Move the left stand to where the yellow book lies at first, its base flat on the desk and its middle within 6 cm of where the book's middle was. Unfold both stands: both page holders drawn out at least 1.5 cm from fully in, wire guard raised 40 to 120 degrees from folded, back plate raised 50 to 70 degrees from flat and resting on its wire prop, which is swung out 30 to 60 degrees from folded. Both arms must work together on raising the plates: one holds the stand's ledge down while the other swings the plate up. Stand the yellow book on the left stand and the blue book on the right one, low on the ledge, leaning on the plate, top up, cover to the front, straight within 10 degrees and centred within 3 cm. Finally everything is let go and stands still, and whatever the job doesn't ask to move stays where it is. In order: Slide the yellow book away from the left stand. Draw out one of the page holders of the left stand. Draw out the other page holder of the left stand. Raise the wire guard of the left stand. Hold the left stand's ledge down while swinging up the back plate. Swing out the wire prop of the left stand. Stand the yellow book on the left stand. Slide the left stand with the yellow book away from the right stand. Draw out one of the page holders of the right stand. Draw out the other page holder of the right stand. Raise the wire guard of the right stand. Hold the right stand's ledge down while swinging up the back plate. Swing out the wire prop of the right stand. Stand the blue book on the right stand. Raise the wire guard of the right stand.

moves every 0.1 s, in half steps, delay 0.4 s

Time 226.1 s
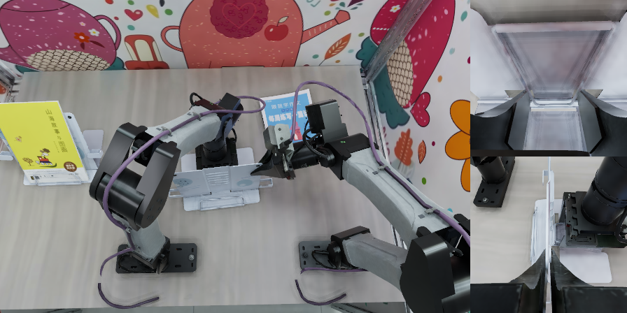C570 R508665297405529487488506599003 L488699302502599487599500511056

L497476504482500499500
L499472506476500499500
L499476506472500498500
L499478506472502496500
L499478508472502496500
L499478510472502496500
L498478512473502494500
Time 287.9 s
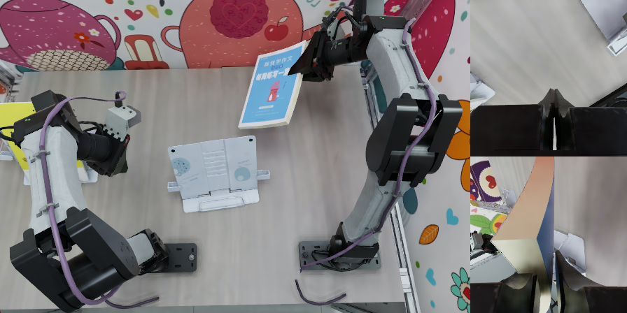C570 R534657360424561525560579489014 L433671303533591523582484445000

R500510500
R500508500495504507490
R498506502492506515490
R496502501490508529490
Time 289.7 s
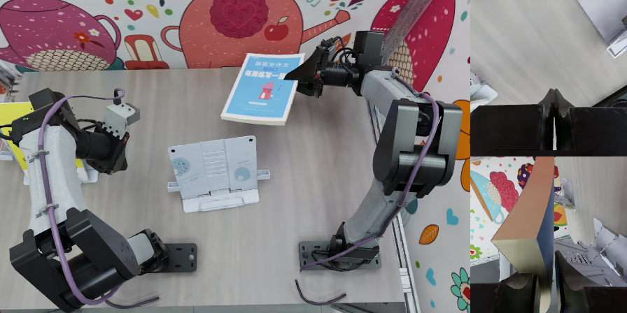C570 R527655353405518525514597480014 L433670304533591525582485445000

R454454439540486506490
R454460437544486504490
R450466428550486503490
R448464426556484504490
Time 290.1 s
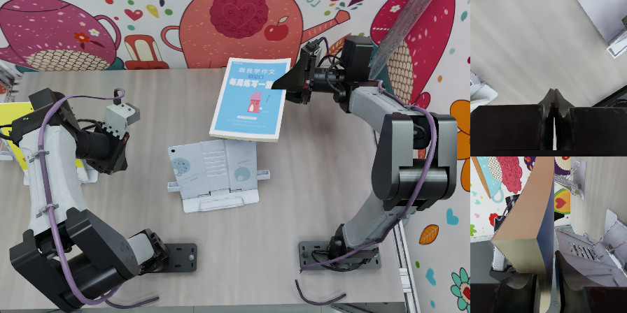C570 R518649343402510515509599495014 L433670304533591525582485445000

R457470433560488504490
R462476440562490503490
R467484447562492503490
R469488451564494503490
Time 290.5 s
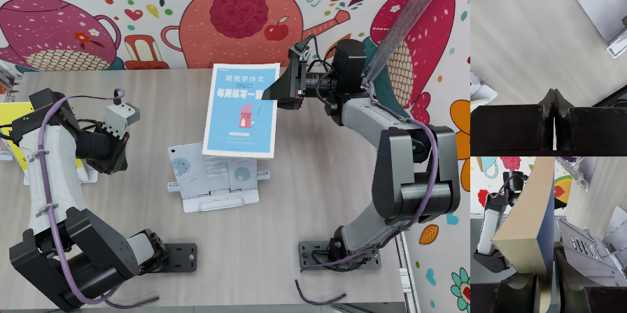C570 R511645333400505507506599514014 L433670304534591524582485445000

R470494453564496503490
R472498458564498505490
R473500460564498505490
R473502462564498507490
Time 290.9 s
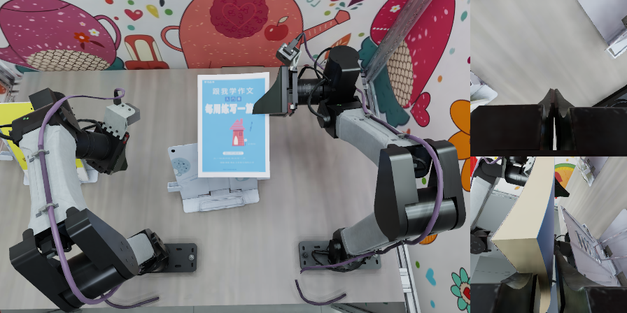C570 R506642324400503498502592539014 L433670304534591524582485445000

R475504462566500507490
R475504462566500507490
R477504464567502510490
R478504469563504511490
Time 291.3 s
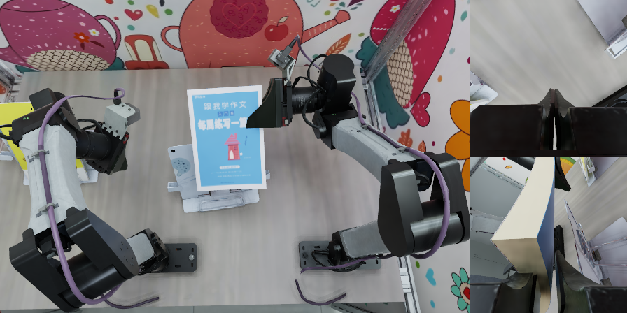C570 R503643317400502491496579561014 L433670304534591524582485445000

R482504481549508509490
R484502488545510508490
R483498492543510508490
R483498492541512510490
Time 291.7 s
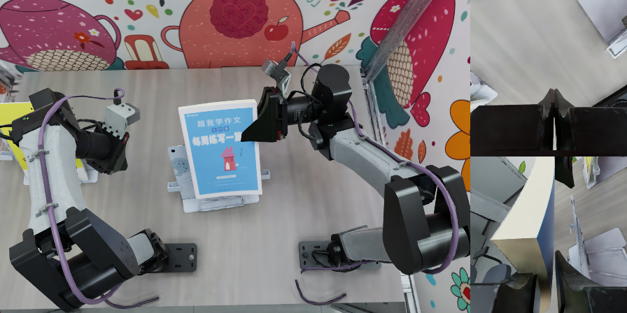C570 R500644309401501485489560579014 L433670304534591524582485445000

R483500494539512510490
R488500500531514508490
R488496502531516508490
R486494500533516509490
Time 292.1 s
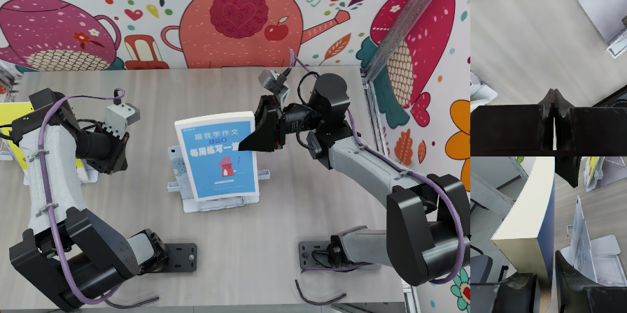C570 R499644306402501482484547587014 L433670304534591524582485445000

R486496498533516509490
R487496504527516508490
R488496512521518507490
R490496517517518506490
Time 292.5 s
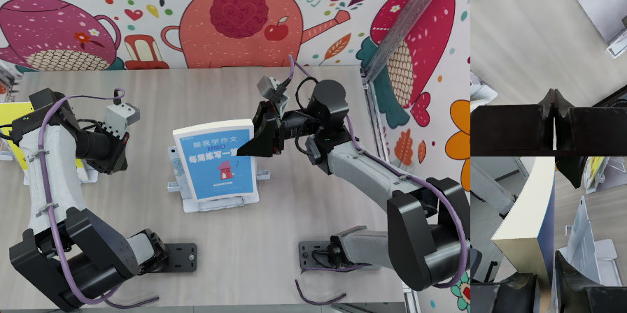C570 R498645303402501480482539590014 L433670304534591524582485445000

R490496515516518504490
R490496515514518504490
R490496517512518504490
R493496519508518503490
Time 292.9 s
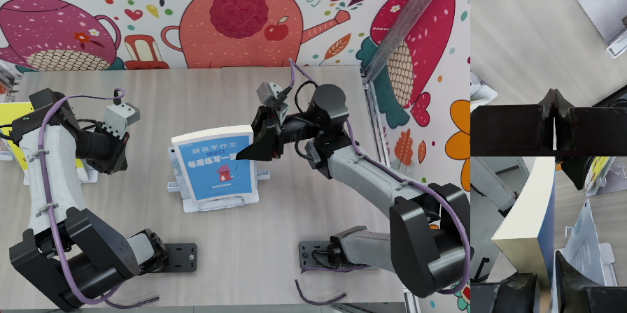C570 R498645302402500478480534592014 L433670304534591524582485445000

R495498522504516503490
R495498518502512502490
R496496512502508502490
R499496506
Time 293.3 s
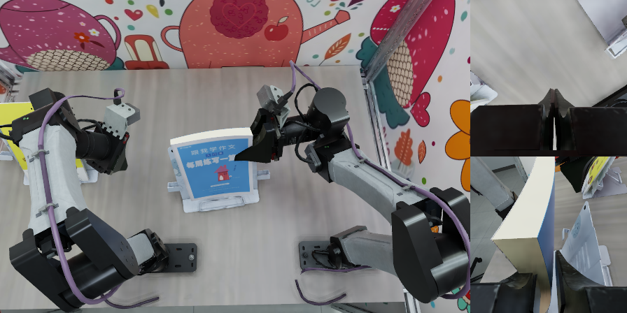C570 R497645301402500481482529594014 L433670304534591524582485445000

hold
hold
hold
hold
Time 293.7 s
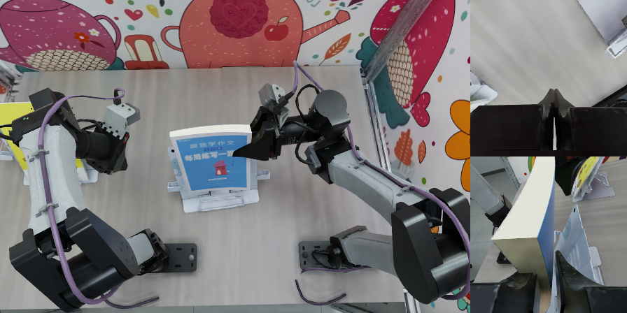C570 R497645304401499487487526596014 L433670304534591524582485445000

R502530488498496498490
R503554478
R503554480
R500554484502494498490
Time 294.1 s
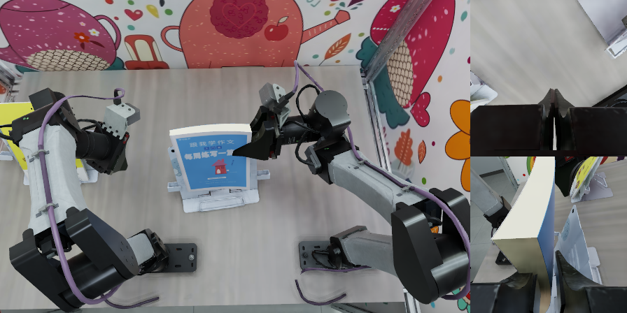C570 R496645304401499487488526596014 L433670304534591524582485445000

R497548492508496499490
R499546492508496499490
R499546492506496499490
R499542494
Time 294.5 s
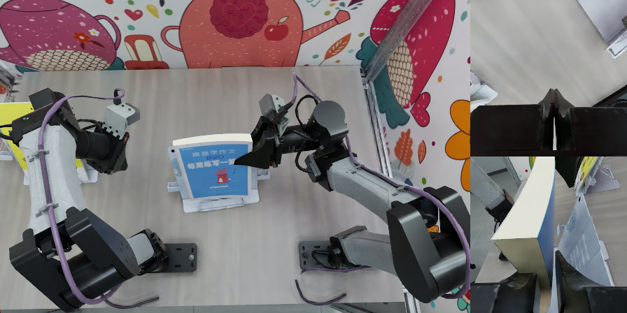C570 R497651300401500486487529595014 L433670304534591524582485445000

R499546492
R499544490494496497490
R500546488491494495490
R500546486489494494490
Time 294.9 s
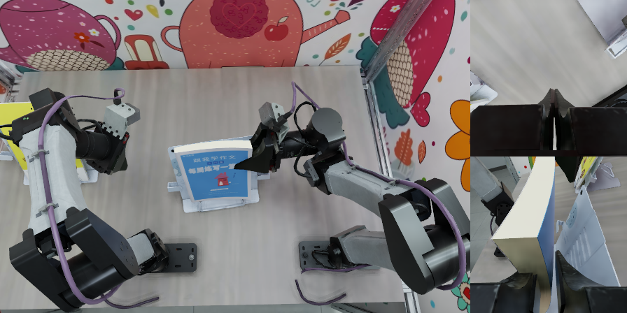C570 R497655300401499486487523596014 L433670304534591524582485445000

R502536486491494495490
R501530490494494497490
R501528492496494497490
R501526494
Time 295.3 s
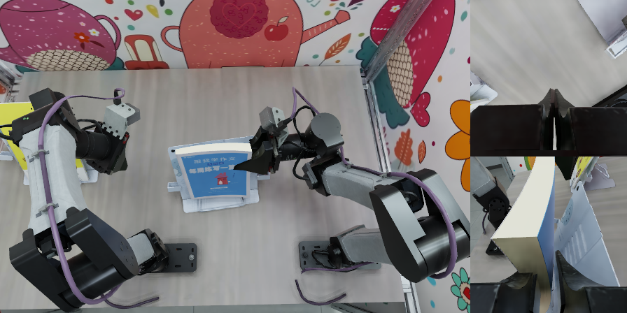C570 R497659300401500487488523597014 L433670304533591524582485445000

R501522492
R501518494
R501516494
R501516494
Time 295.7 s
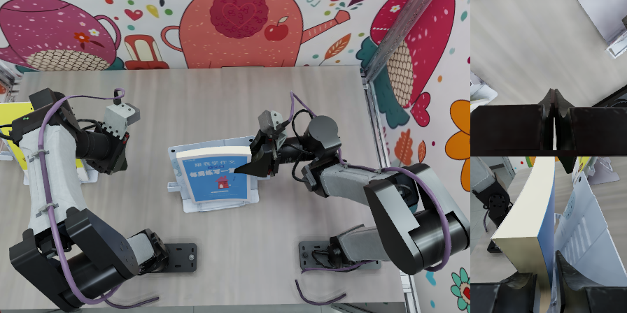C570 R497661299401500487488525596014 L433670304533591524582485445000

R501516494
R501516494
R501514494
R501514496
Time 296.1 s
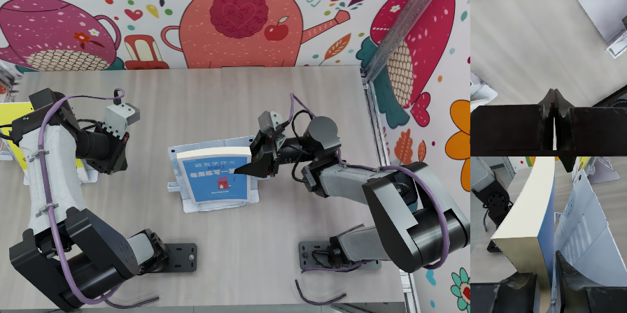C570 R497661299401500487488525596014 L433670304533591524582485445000

R500514498
R500514498
R500514498
R500514498494500497490
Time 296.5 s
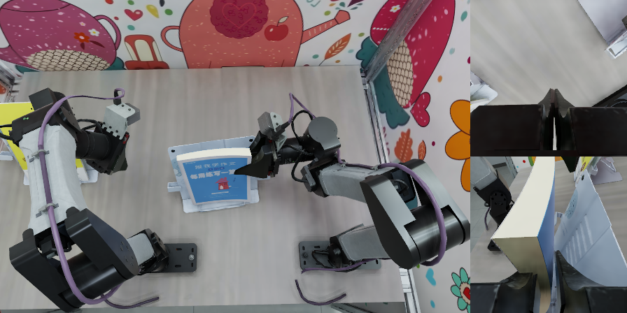C570 R497661298401500485486523596014 L433670304533591524582485445000

R500514498494500497490
R500514498494500497490
R500514498494502497490
R500514498494502497490
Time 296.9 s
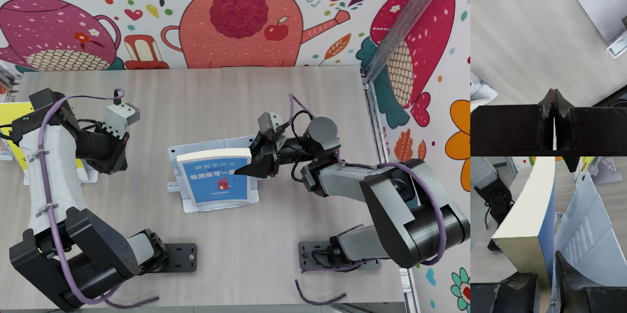C570 R497661298401500485485523596014 L433670304533591524582485445000

R500514498494502497490
R500500500494502497490
R500486502494502497490
R499464510492500497490
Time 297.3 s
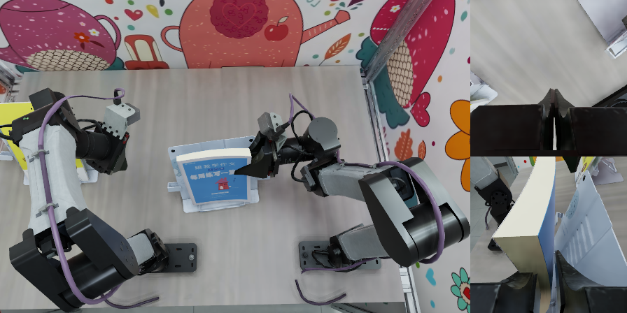C570 R497661298401499484485523596014 L433670304533591524582485445000

R497444518494500497490
R495406538494502497490
R492366555500502502490
R495342564502502502490
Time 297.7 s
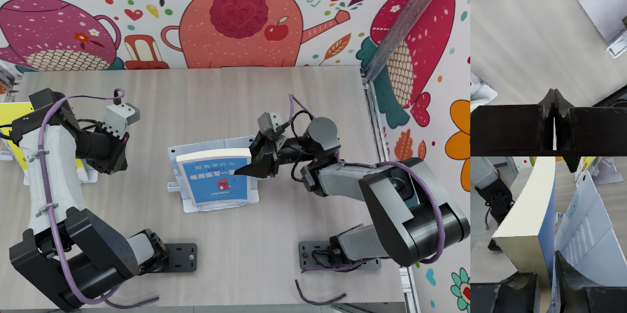C570 R497662298401500484485525596014 L433670304533591524582485445000

R499342563496502501490
R514346561488506500490
R522346558482510499490
R528350559480512499490
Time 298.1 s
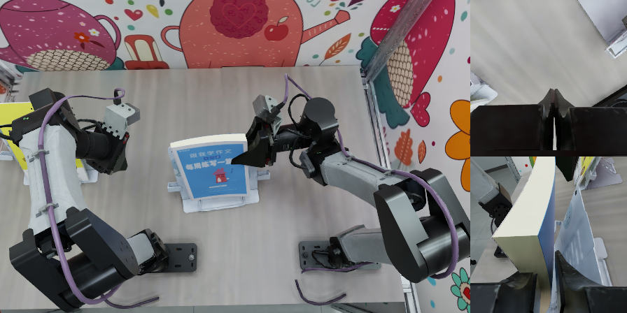C570 R494649306401501484485528595014 L433670304533591524582485445000

R528352560478514499490
R530388563478514499490
R530426561478514497490
R529456553480512497490
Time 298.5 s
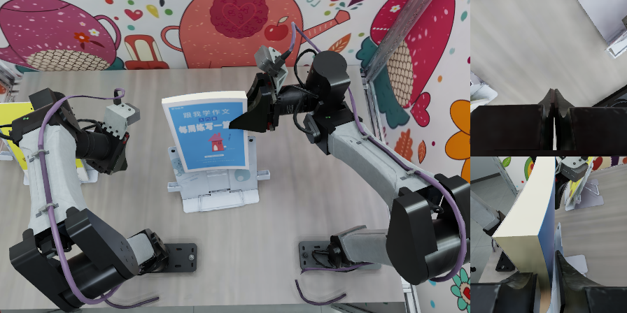C570 R496629318401500489489531594014 L433670304533591524582485445000

R522464531484508500490
R521458525492506501490
R519452521498506502490
R519448525502506502490
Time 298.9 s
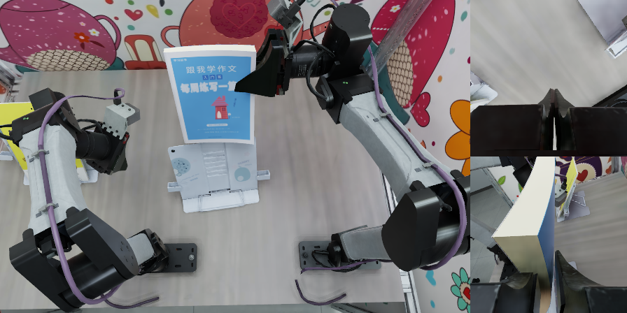C570 R498618328400501495496537593014 L433670304533591524582485445000

R519450521502506502490
R518452517
R516454514
R516452514501504504490
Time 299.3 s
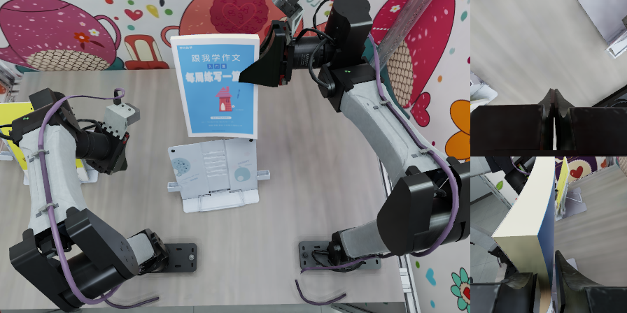C570 R500618334400502499499543590014 L433670304533591524582485445000

R516452514
R517452510
R515448506508502503490
R512444502512502504490
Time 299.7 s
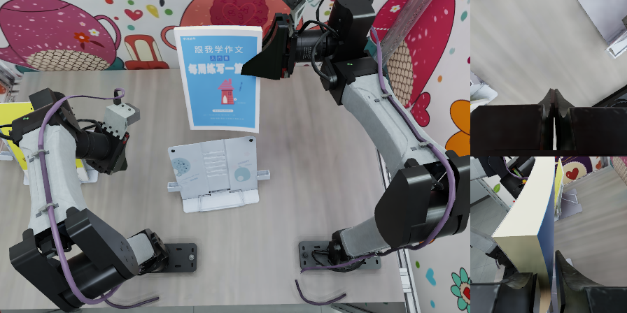C570 R501618337400502500501545589014 L433670304533591524582485445000

R510444497512502504490
R511450495510500503490
R511450495510502503490
R511456495508500503490
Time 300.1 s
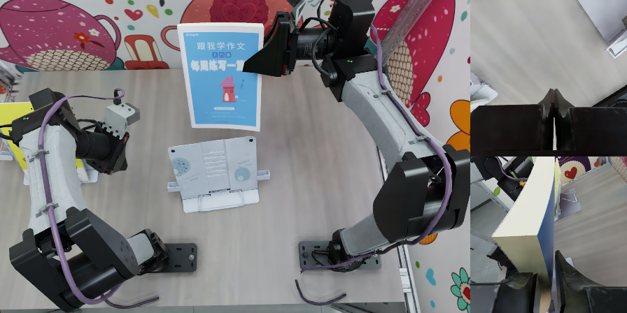C570 R502619339400502501502548588014 L433670304533591524582485445000

R507466493
R503476490
R501484490
R501486492
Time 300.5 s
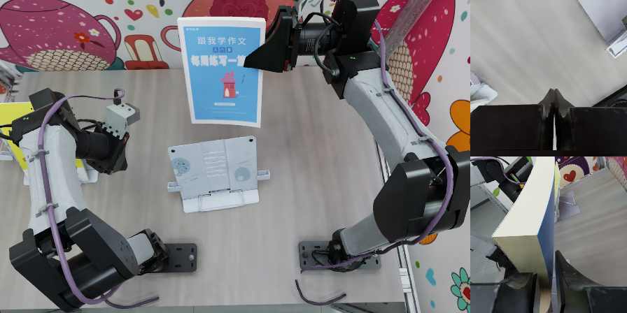C570 R503615340400501502502545589014 L433670304533591524582485445000

R501486494
R501488494
R500494498
hold
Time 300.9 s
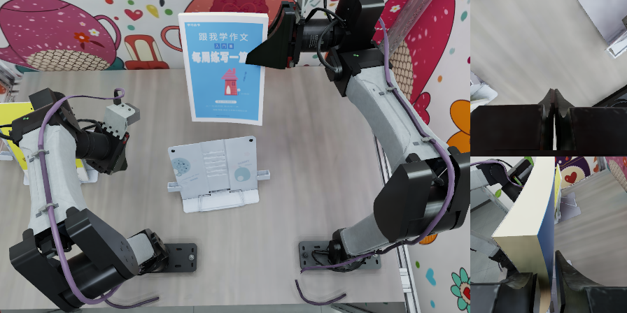C570 R503614339400501501502546589014 L433670304533591524582485445000

hold
hold
hold
hold
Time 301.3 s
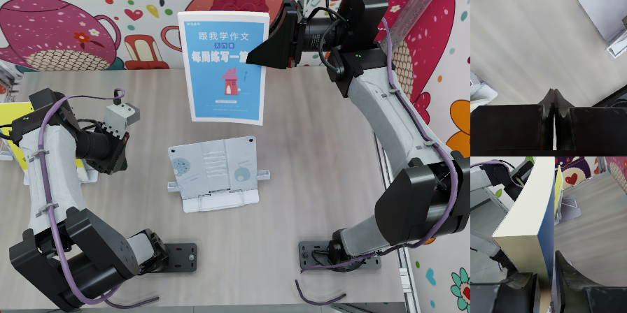C570 R503612338400500501501544590014 L433670304533591524582485445000

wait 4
L515500492499494506520
L531502484496488512520
L554502473499478518516
L572500462501472522500
L549500471502474516500
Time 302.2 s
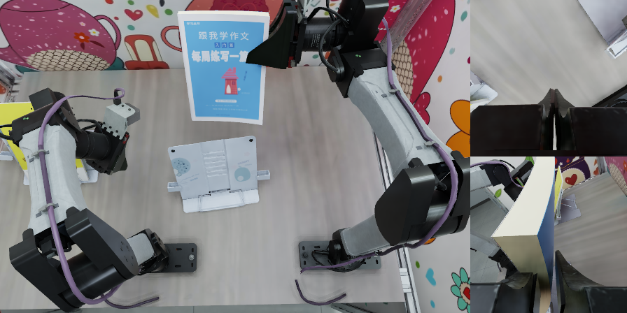C570 R503612338400500501501544590014 L433670304533591524582485446004

L546504476506468513500
L548510474509464511500
L569514469513466508500
L570510474518462505500
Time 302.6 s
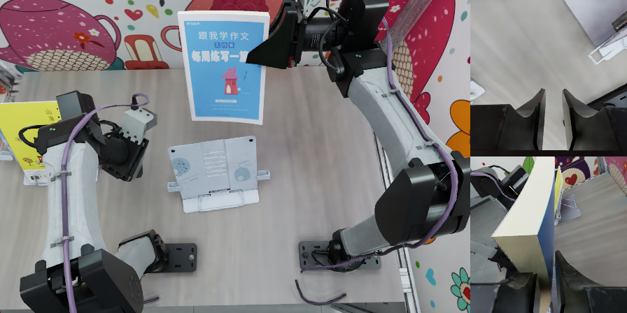C570 R503612338400500501501544590014 L444669299524594526585492449020

L567514481518458499500
L564520487519456495500
L566522493518454490500
L566522501518454486500
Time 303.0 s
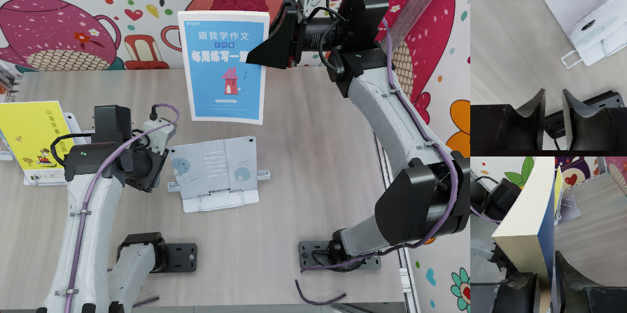C570 R503612338400500501501544590014 L455670293517593531590498457020

L570524508516452484500
L573526512517452482500
L579526515517450482500
L582530520517450482500
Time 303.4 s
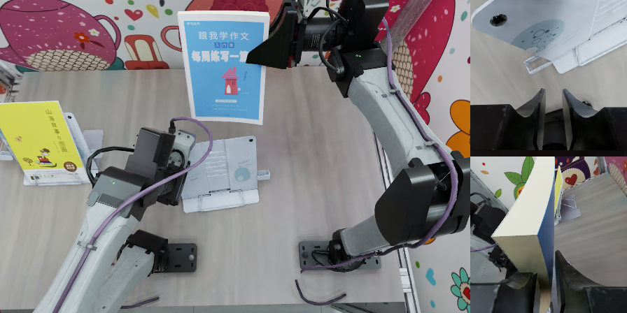C570 R503612338400500501501544590014 L467674288515592537594498467020

L557524522514456486500
L557526524516454486500
L563528525518454484500
L560526521518462486500
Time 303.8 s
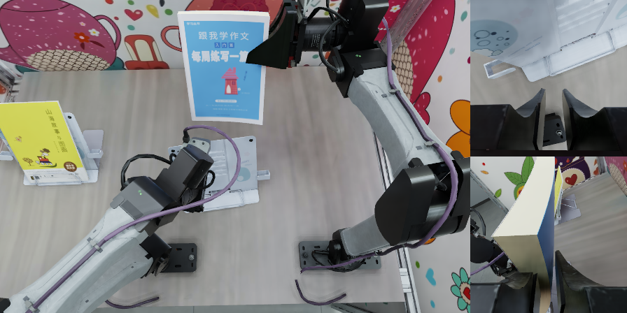C570 R503612338400500501501544590014 L479678286515590542598493481020

L555526522518462484500
L549522525521462483500
L547522523520466485500
L542522520518470486500
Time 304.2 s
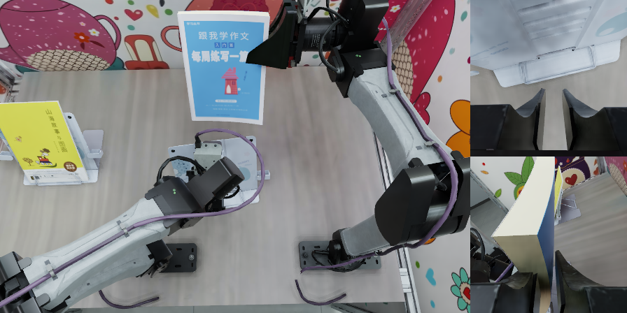C570 R503612338400500501501544590014 L488683286509589545600492496020

L529516520516474488500
L524512519516478488500
L520508517516480488500
L520508515514482490500
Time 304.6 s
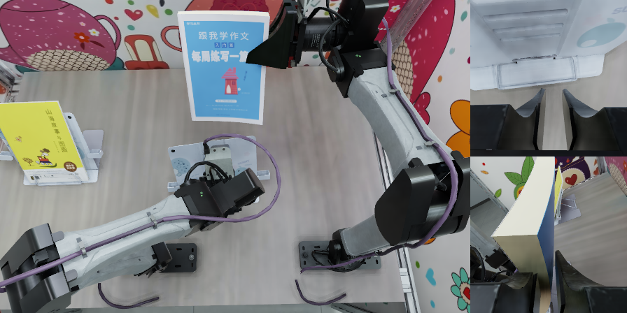C570 R503612338400500501501544590014 L495687287506586550599487510020

L516510514513484492500
L514512514513484494500
L516510514513486492500
L512506512511490493500
